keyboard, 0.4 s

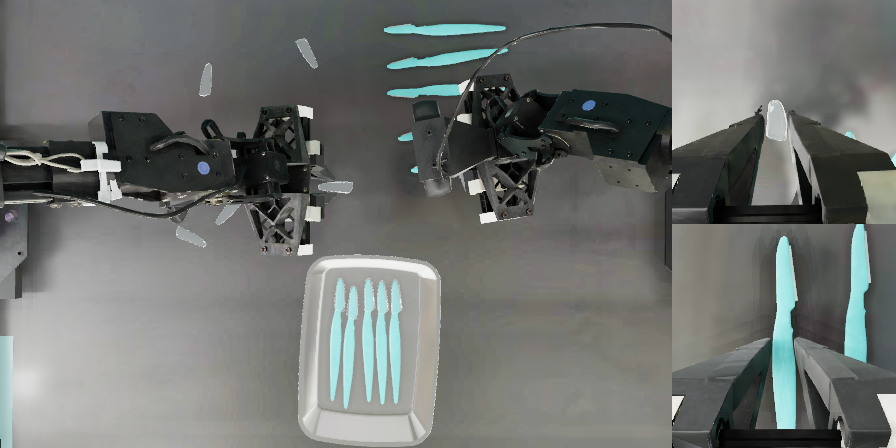R 129 841 85, -31 95 -7, -15 2 99, 9. L -30 822 54, 41 91 0, 0 0 100, 12. Camera 870, -2 100 1, 100 2 0

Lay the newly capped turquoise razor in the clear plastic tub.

R> r1 x9 L> d1 r1 s1 x12
